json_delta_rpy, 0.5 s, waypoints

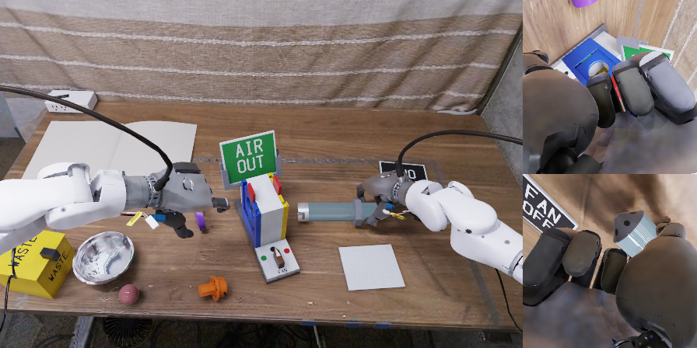R 594 -289 38, 1 12 -99, -100 6 -1, 46, tips -17 -140 238, -16 -193 238, 4 -138 136, 28 -137 128, 36 -151 114. L 470 105 188, 29 6 -95, 64 -75 15, 65, tips -63 132 223, -61 206 224, -24 140 124, -1 144 121, 16 150 113. Camera 27 -1 824, 66 -2 -75, -1 -100 1

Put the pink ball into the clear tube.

{"right": {"position": {"x": 0.1, "y": -0.1, "z": 0.1}, "grip": 0.00, "index": {"index_x": -0.1, "index_y": -0.1, "index_z": 0.0}}, "left": {"position": {"x": -81.0, "y": 162.6, "z": -99.8}, "rotation": {"roll": -10.1, "pitch": 9.1, "yaw": 14.5}, "grip": 0.71, "thumb": {"thumb_x": 0.3, "thumb_y": 0.6, "thumb_z": 0.0}, "little": {"little_x": 0.0, "little_y": 0.1, "little_z": -0.1}}}
